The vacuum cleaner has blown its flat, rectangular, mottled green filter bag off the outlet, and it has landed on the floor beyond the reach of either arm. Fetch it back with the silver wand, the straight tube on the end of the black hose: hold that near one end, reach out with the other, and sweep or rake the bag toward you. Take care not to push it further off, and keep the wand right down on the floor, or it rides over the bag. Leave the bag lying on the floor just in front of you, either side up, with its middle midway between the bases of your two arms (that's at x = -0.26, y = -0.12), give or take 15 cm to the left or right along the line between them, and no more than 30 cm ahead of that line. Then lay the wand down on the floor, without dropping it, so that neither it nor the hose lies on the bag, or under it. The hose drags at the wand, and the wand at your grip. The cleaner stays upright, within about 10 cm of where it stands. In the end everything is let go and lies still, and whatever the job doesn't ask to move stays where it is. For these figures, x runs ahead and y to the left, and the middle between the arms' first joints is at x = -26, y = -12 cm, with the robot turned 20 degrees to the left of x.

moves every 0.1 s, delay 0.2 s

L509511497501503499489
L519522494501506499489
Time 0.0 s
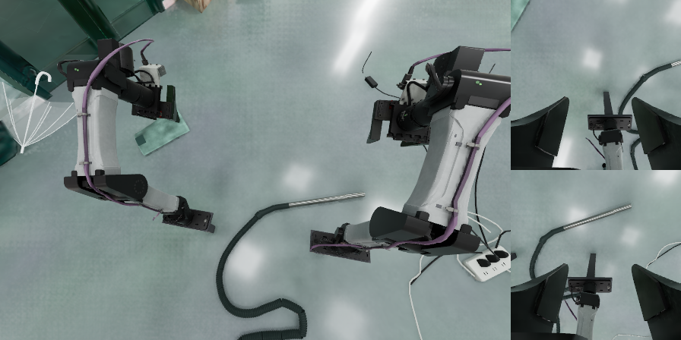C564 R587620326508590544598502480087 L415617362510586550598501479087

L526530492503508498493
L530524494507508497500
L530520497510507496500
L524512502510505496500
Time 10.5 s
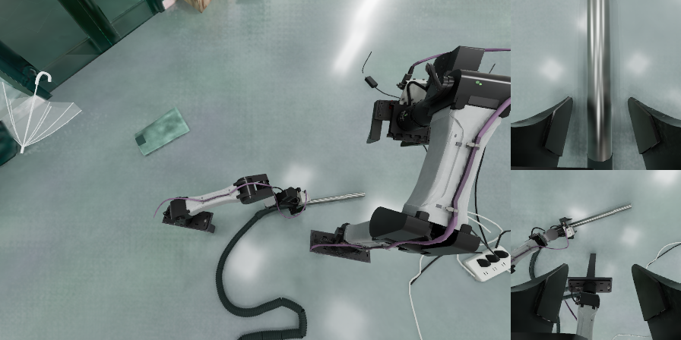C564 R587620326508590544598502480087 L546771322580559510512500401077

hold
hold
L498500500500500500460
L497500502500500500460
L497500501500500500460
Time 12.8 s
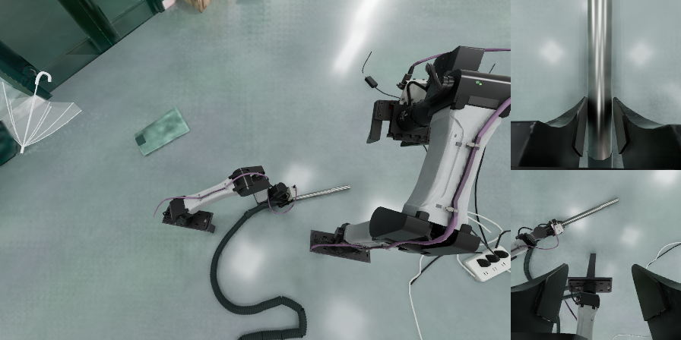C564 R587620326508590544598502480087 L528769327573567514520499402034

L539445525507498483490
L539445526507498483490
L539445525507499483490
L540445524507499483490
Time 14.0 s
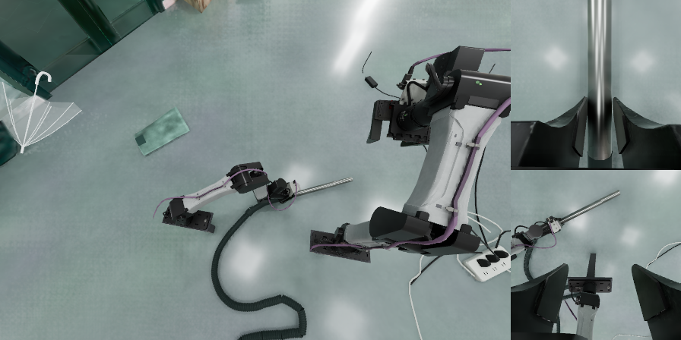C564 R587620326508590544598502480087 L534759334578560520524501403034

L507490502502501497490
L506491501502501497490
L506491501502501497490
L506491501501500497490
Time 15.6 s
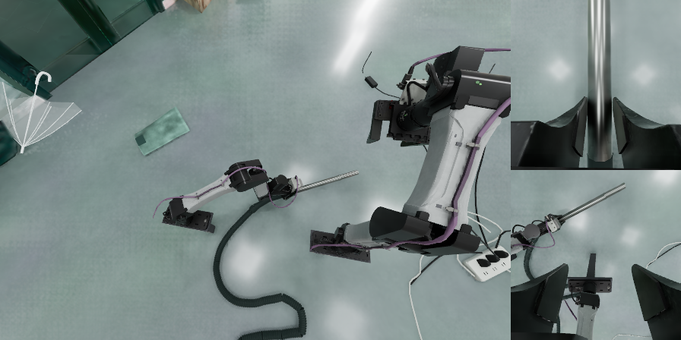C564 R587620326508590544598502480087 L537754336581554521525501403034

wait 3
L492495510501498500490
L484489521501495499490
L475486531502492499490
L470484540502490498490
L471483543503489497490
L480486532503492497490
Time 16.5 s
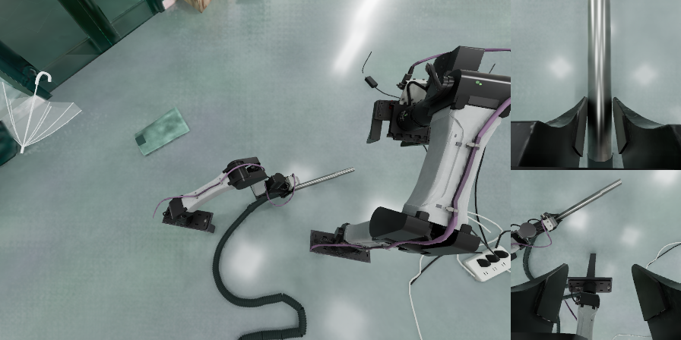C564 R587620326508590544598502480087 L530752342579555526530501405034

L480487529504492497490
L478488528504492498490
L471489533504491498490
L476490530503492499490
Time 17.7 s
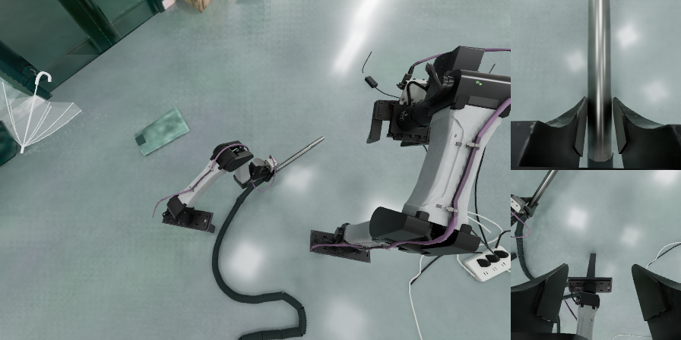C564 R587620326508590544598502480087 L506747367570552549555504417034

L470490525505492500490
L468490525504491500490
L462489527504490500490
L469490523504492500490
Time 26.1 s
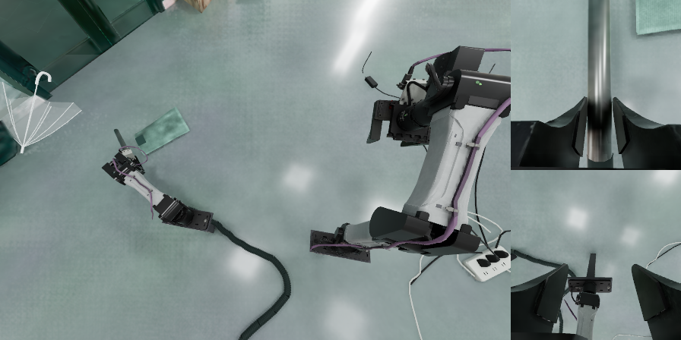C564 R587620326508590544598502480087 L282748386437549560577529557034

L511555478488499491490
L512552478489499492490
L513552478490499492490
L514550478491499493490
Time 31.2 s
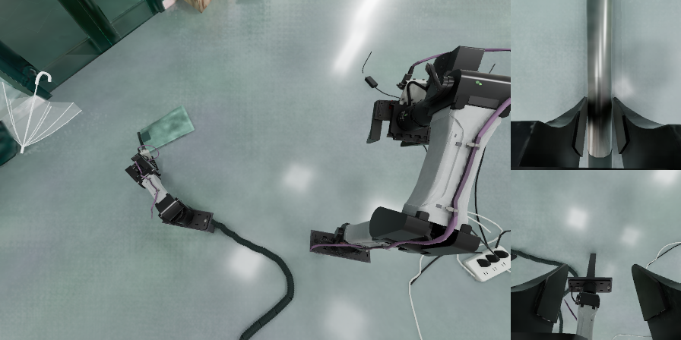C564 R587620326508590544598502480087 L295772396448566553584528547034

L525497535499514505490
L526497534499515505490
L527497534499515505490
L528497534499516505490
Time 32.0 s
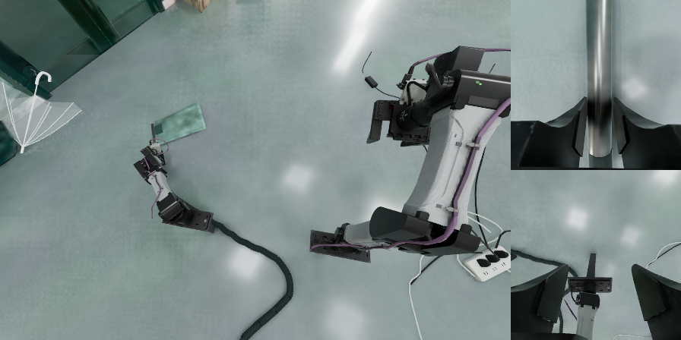C564 R587620326508590544598502480087 L306771409452566558588537530034

L531497532500517506490
L531496531500517506490
L531496531500517507490
L531496531501517507490
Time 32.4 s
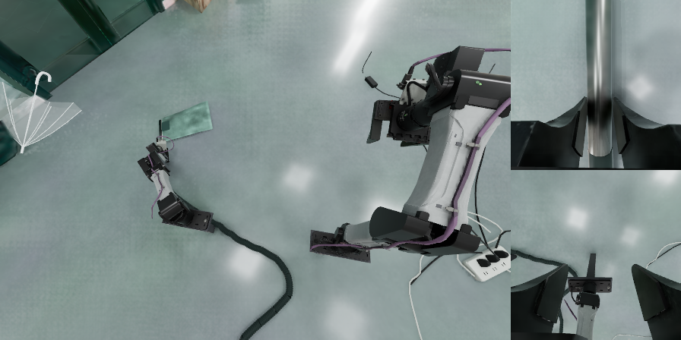C564 R587620326508590544598502480087 L312771414454566560588541522034

L533496531501518507490
L534496531501518508490
L535496531501519508490
L536496531501519507490
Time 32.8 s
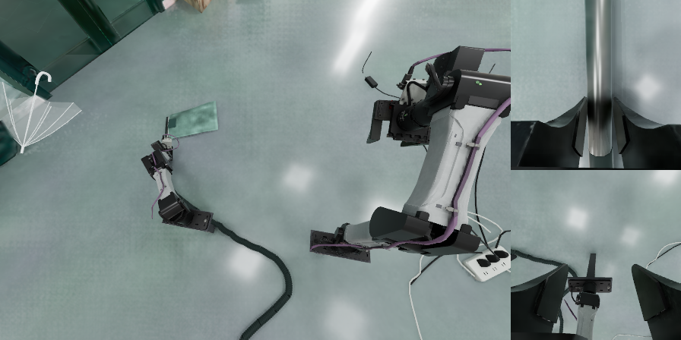C564 R587620326508590544598502480087 L318771419456565563588546513034

L538496531501519507490
L539496530501519507490
L538496529502519507490
L539496528502520506490
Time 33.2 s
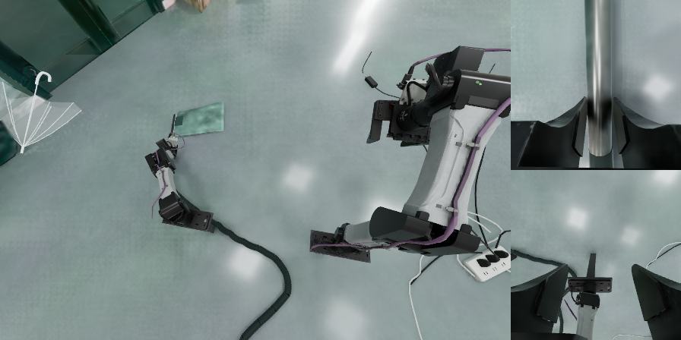C564 R587620326508590544598502480087 L324771424458563566585553504034

L541496528502520506490
L542497528501520505490
L539497526501518503490
L538497524501518502490
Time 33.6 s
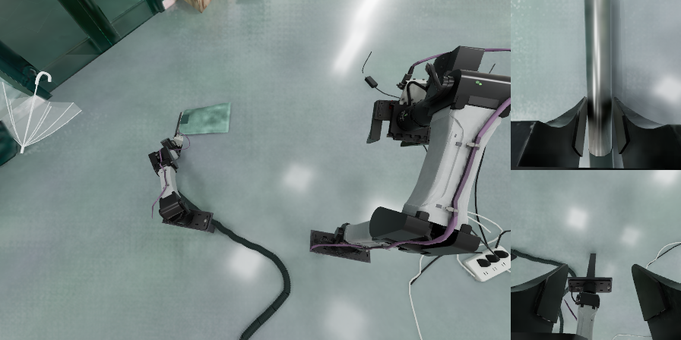C564 R587620326508590544598502480087 L330771428459559570580560496034

L534497522501517503490
L530497519501515502490
L531497519501515502490
L530497518501514501490
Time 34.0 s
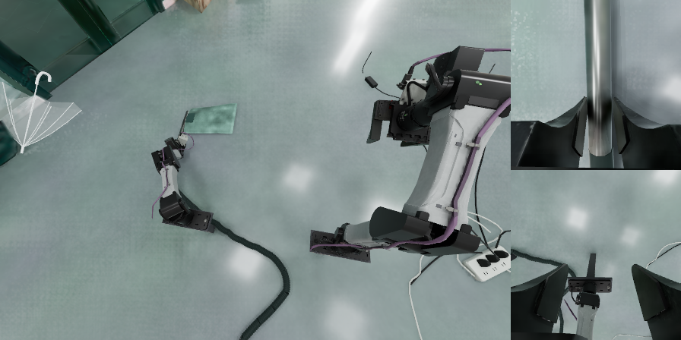C564 R587620326508590544598502480087 L334771430462558572578562491034

L531497518501515501490
L531497518501515501490
L532497519501515501490
L531497519501514500490
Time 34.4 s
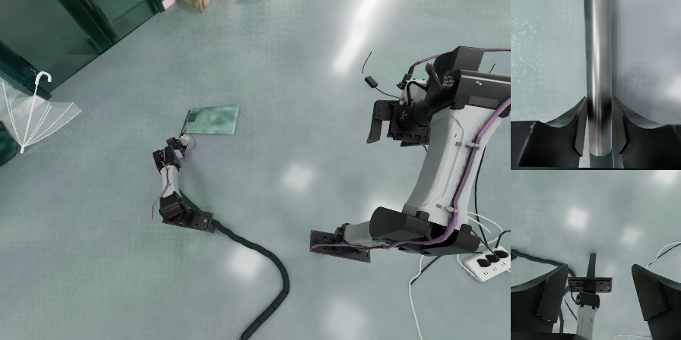C564 R587620326508590544598502480087 L336770431463557574576565489034

L530497518500513499490
L526497516500512499490
L523497514500511498490
L521498513500510498490
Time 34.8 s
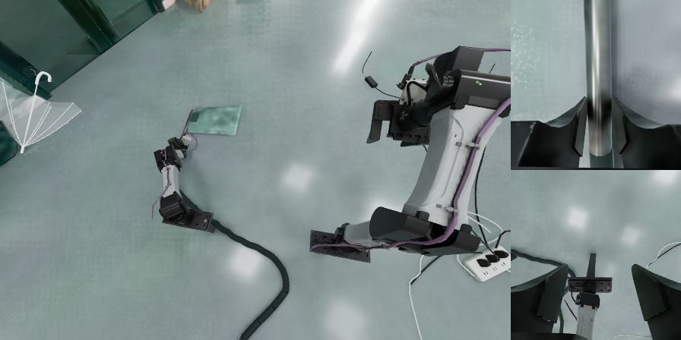C564 R587620326508590544598502480087 L338770432464556575574566486034

L521497513500510498490
L520497513501510498490
L518497512501509498490
L514496511501508498490
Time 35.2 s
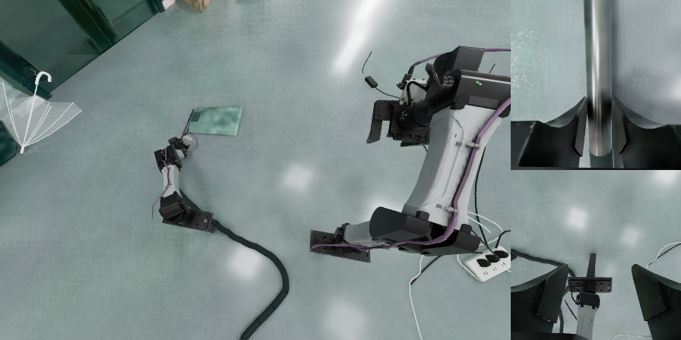C564 R587620326508590544598502480087 L340770433466556576573566484034

L511496509501506498490
L507497506501504498490
L504497504
L501497503
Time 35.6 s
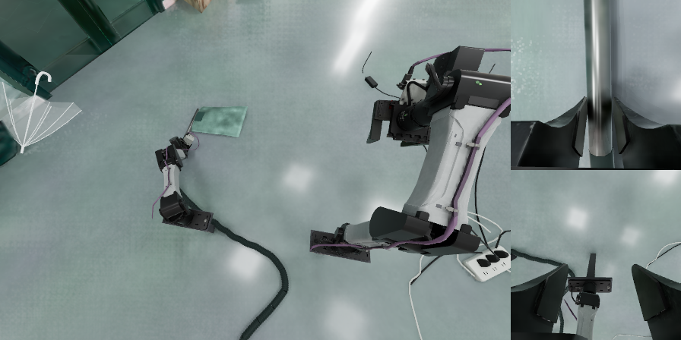C564 R587620326508590544598502480087 L343770435471556578573566481034

L500497502
L499497502
L499497502
L499497501
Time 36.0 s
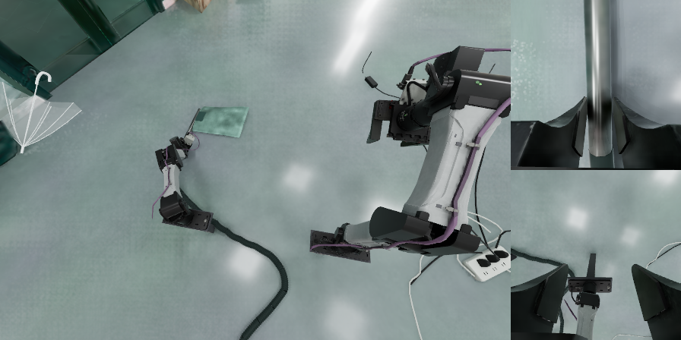C564 R587620326508590544598502480087 L344770436472556578573565479034

L499497501
L499497501
L497497501
L497497501
L497497501
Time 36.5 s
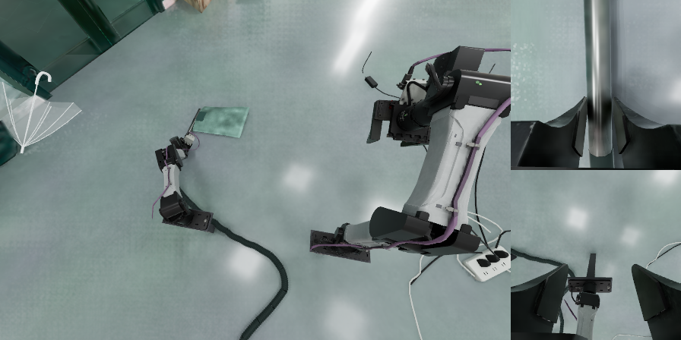C564 R587620326508590544598502480087 L345770436473556578574564479034

L502497503500501502490
L506497506500503504490
L513497509501506506490
L519496512502508508490
L522496513503510510490
L523498512503512511490
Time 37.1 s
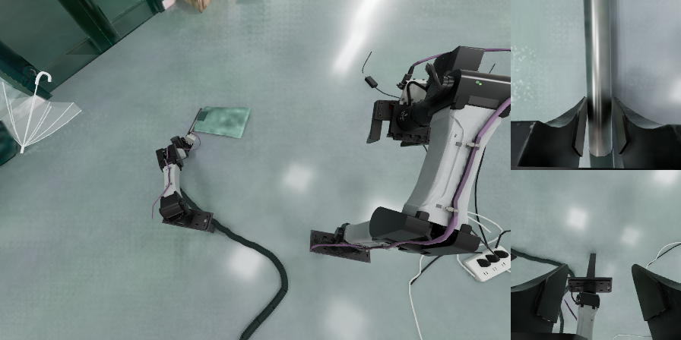C564 R587620326508590544598502480087 L348770437475556579572565476034

L521497510503512510490
L519497509503512509490
L518497508503512508490
L521498508503513506490
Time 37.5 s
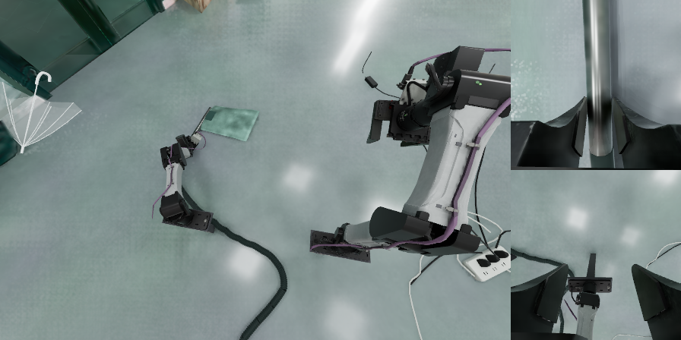C564 R587620326508590544598502480087 L357770441482555581566568469034

L524498508503514505490
L528498508502514505490
L530498507502515504490
L531498506502515504490
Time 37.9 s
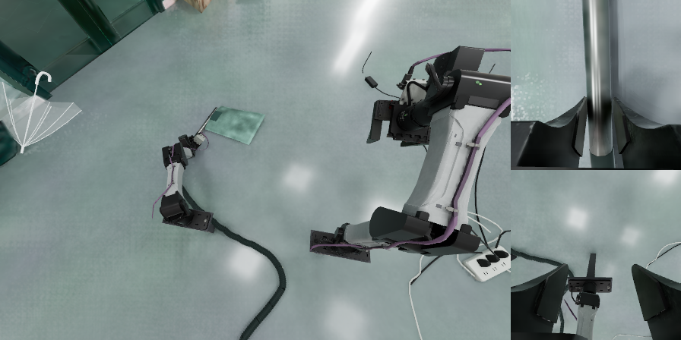C564 R587620326508590544598502480087 L363770442488554583561570463035

L529498504502514504490
L528498503502514504490
L527498502502513504490
L527498501502513504490
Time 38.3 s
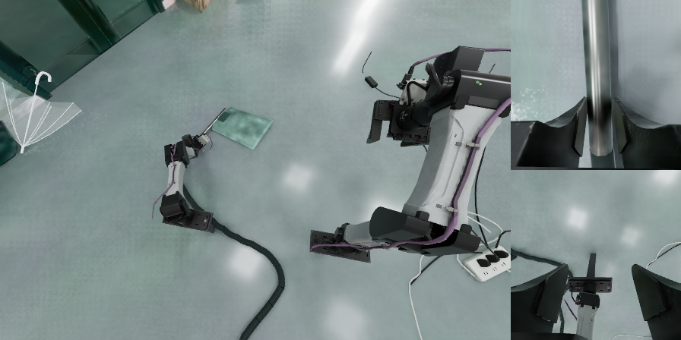C564 R587620326508590544598502480087 L372770443499555584556570455035

L527498500502513504490
L528499499502513504490
L527498498503513504490
L527498498503513504490
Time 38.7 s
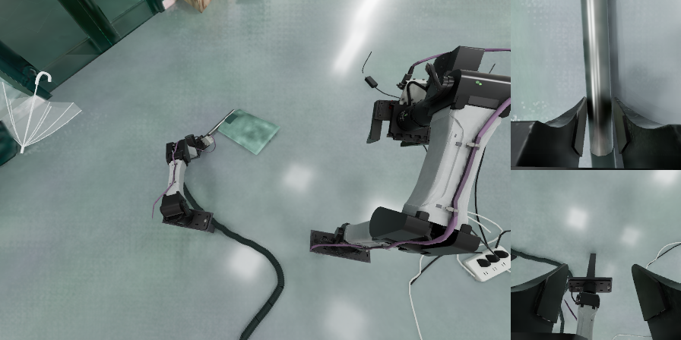C564 R587620326508590544598502480087 L381770443508555583551569449035

L527498496503512504490
L526498496503512504490
L526499494503512504490
L525499494504512504490
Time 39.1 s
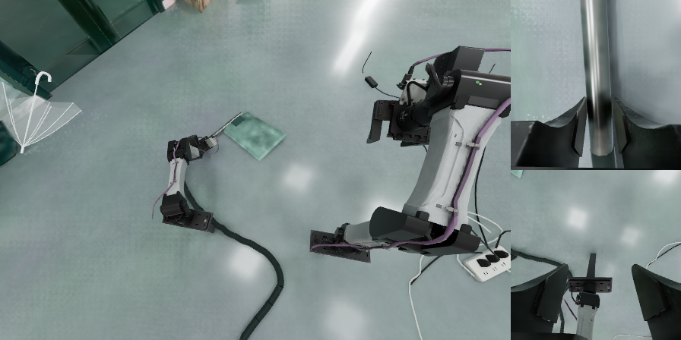C564 R587620326508590544598502480087 L389770441516556581545569444035

L525499492504511504490
L525499491504511504490
L525499490503511503490
L524498490503511503490
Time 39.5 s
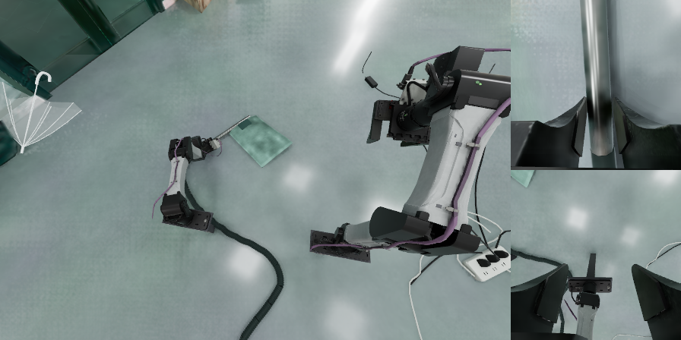C564 R587620326508590544598502480087 L397770439524556579539570439035

L523498489503510503490
L522498489504510504490
L520498488504510504490
L519498488504509504490
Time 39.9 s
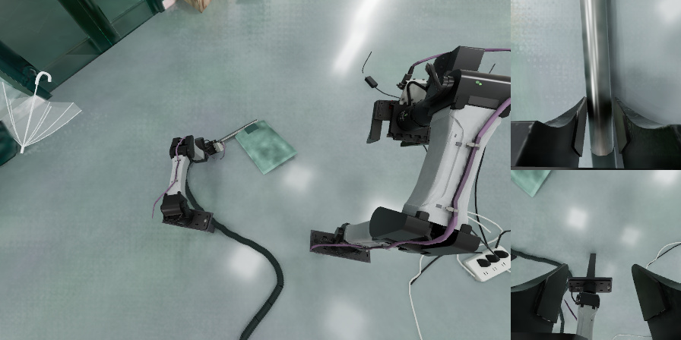C564 R587620326508590544598502480087 L406770434533556576532569435035

L519499487504509503490
L518499486504508504490
L517499485504508504490
L517499484504508503490
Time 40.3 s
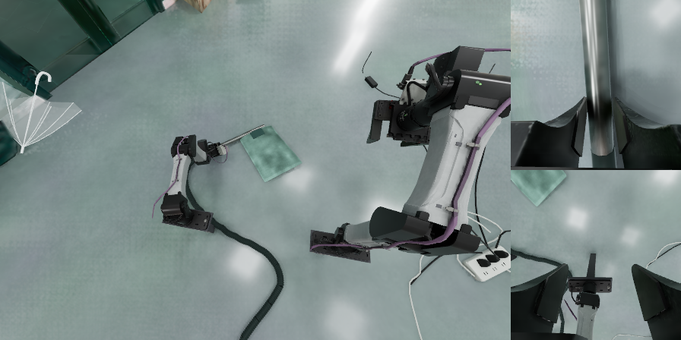C564 R587620326508590544598502480087 L414770430540556573525570433035

L516499484504508503490
L514499483504507503490
L514499482503507503490
L513499482503507503490
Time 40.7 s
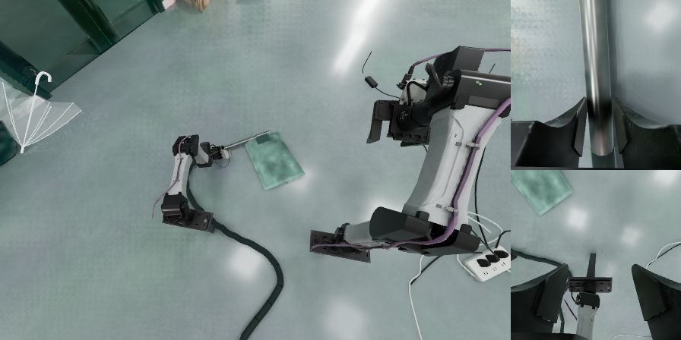C564 R587620326508590544598502480087 L422770423547556568517570431035

L512500482503506504490
L511500482504506504490
L510500481504505504490
L508500482504505503490
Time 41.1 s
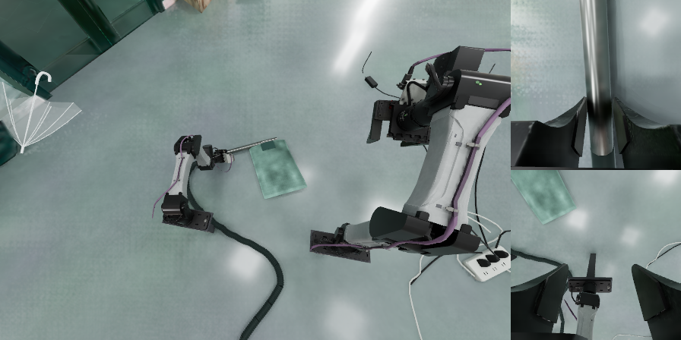C564 R587620326508590544598502480087 L428770416553556563510570429035

L503499489504503503490
L501498491504502503490
L499499493504501503490
L499499493504501503490
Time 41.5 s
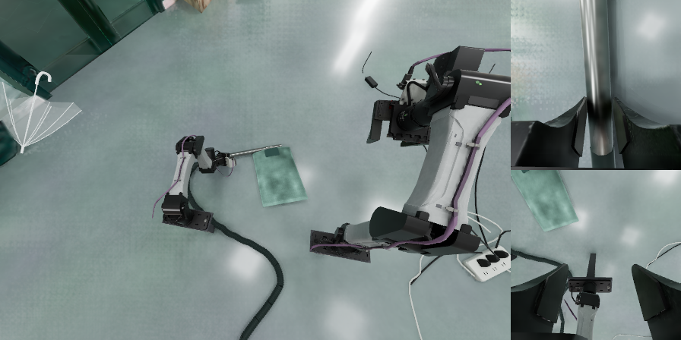C564 R587620326508590544598502480087 L433770410557556560504571429035

L498499495504500503490
L496499497503499503490
L496499497503499503490
L496499497503499503490
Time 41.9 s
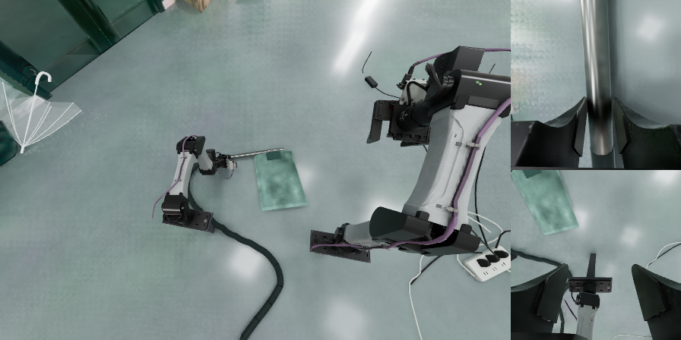C564 R587620326508590544598502480087 L435770407559556558501571430035

L496499496503499503490
L495499498503499503490
L493499500503498503490
L492499503503497502490
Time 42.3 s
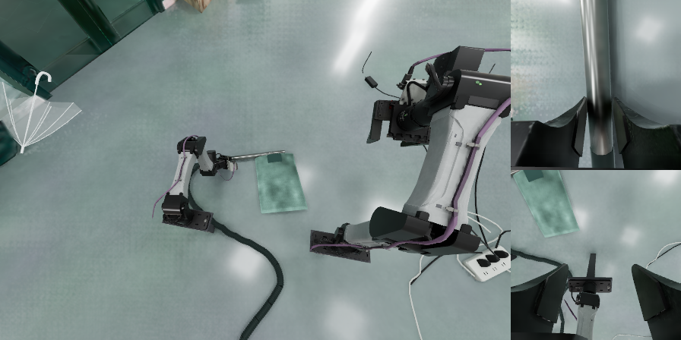C564 R587620326508590544598502480087 L436770405561556556500571429035

L491499504503497502490
L491499505503496502490
L491499505503497502490
L491500504503497502490
L491500503503497502490
L491500504503497502490
L492500504503497502490
L494500504502497502490
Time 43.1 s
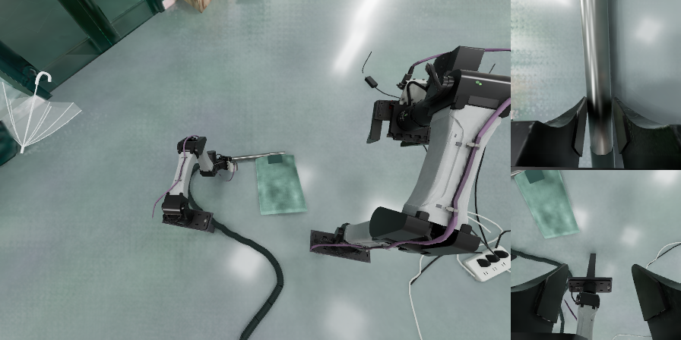C564 R587620326508590544598502480087 L437770404561556556499571430035

L494501502502497502490
L495501502502498502490
L496501502
L497501502
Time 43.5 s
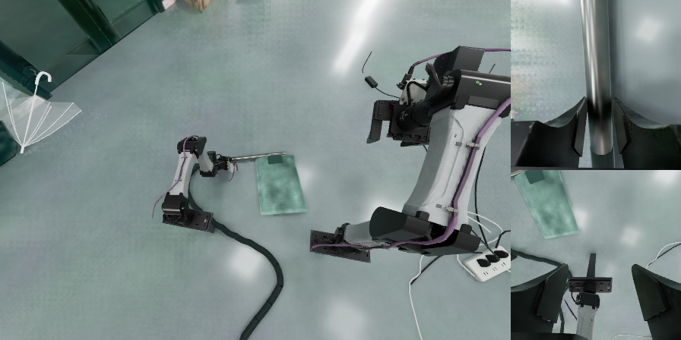C564 R587620326508590544598502480087 L437770403561556556499571430035

L497501502
L497500502
L497501501
L498501501
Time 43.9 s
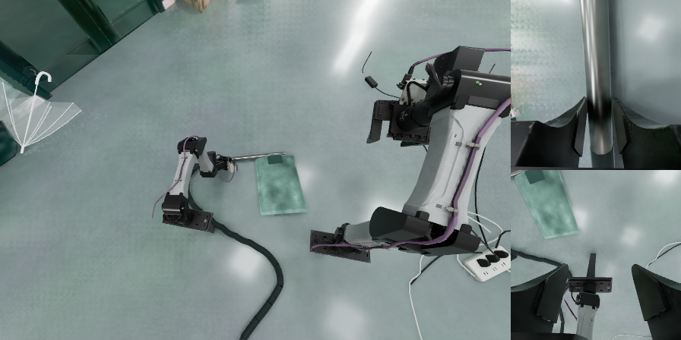C564 R587620326508590544598502480087 L436770404560556557499572431035

L498501501
L498501501
L498500501
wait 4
L501501496500501500490
L504501491499503500490
L509501484499505501490
L512501476499507501490
L515500471500510501490
L519500468500512501490
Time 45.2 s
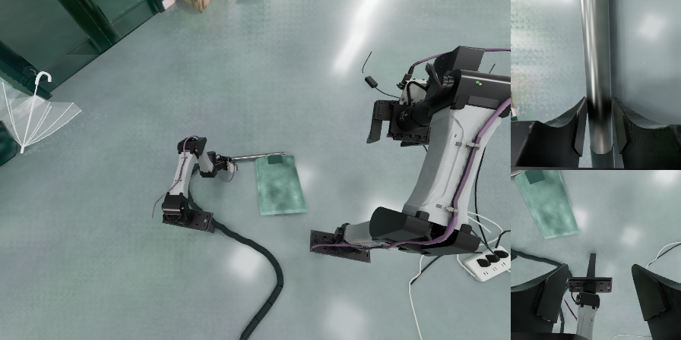C564 R587620326508590544598502480087 L436770403559556558499573431035

L521500466500513500490
L523500465499514500490
L524500466499514499490
L525500468498515499490
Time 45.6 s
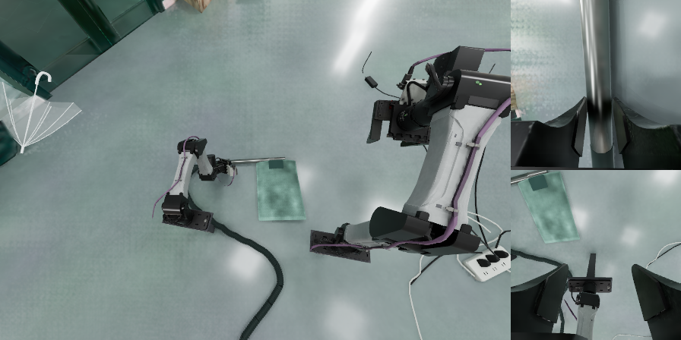C564 R587620326508590544598502480087 L435770397560557557494573432035

L523499477495511498490
L522499486491508498490
L521498494486503498490
L520496501481500499490
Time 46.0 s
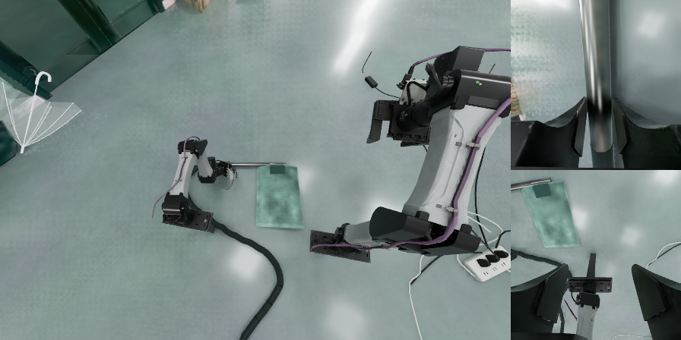C564 R587620326508590544598502480087 L436770393561558555491574433035

L519496505476498499490
L517495508474495499490
L515495511474494498490
L513494511474492498490
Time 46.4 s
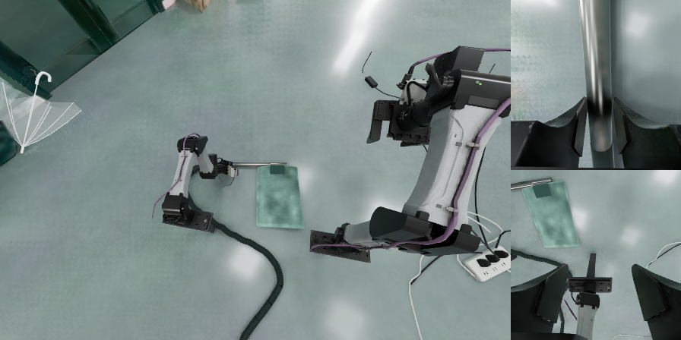C564 R587620326508590544598502480087 L438771395558567547491562422035

L512495510474492497490
L511495508474491497490
L512494503480494497490
L512494500480494497490
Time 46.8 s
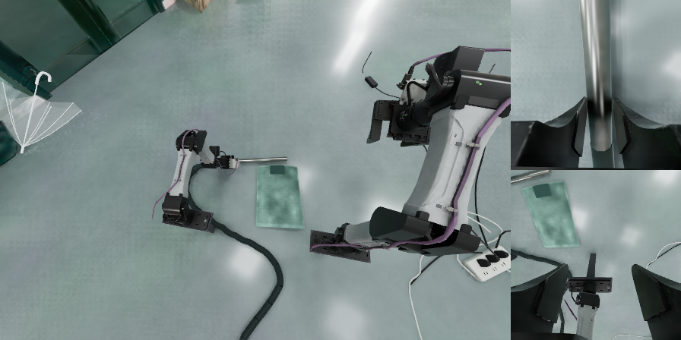C564 R587620326508590544598502480087 L439771401555575537498546411035

L512494498480495497490
L512493499481496497490
L512495499481496496490
L513496498480496495490
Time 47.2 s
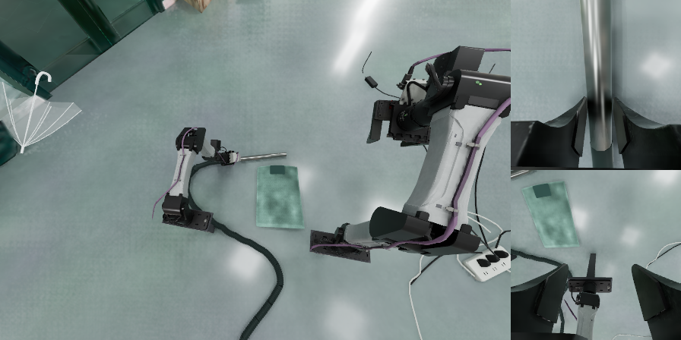C564 R587620326508590544598502480087 L438772404552580529503532405035

L514497498482496495490
L515497494482497494490
L515498490482498494490
L515497490485499494490
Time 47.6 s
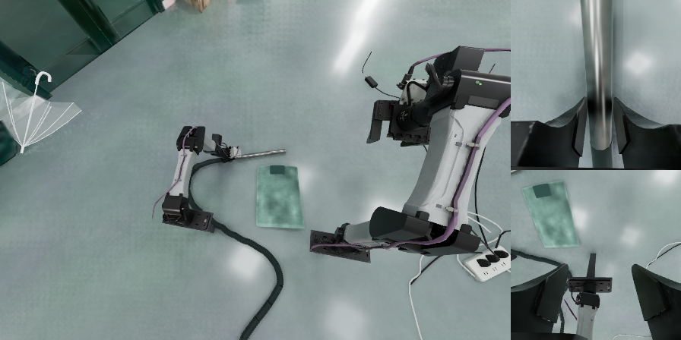C564 R587620326508590544598502480087 L438772407551583522507522403035

L515496488489499494490
L514497486491500494490
L515496487493500494490
L515496487493500494490
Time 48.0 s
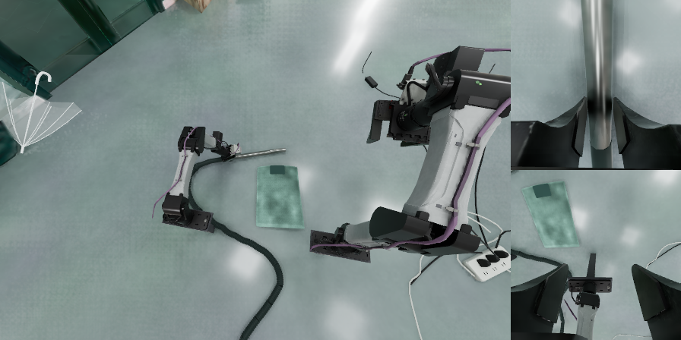C564 R587620326508590544598502480087 L438772407550585517509514401035

L515496487493500494490
L514496488494501494490
L512497489494500494490
L511496491495500495490
